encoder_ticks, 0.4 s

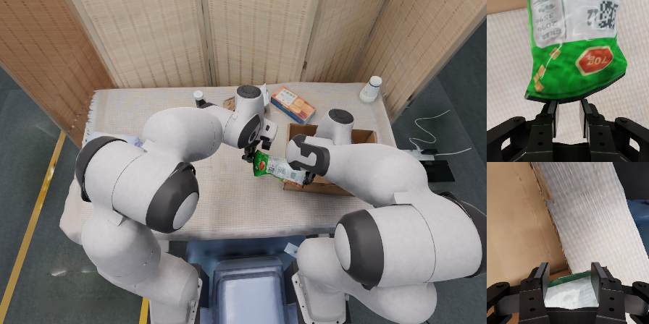R joints -9 -19 10 -163 12 139 62, 333 -237 150, -8 8 -99, -89 44 11, 40. L joints -22 7 -10 -133 -5 136 37, 420 -32 160, -8 -4 -100, -94 35 6, 21. Camera -106 22 1108, 47 -2 -88, -4 -100 0
1949,1837,2158,194,2187,3633,2753,40,1795,2122,1936,535,1993,3600,2464,21

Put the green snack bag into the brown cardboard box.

1909,1858,2107,228,2160,3618,2679,40,1754,2227,1920,675,2024,3549,2397,21
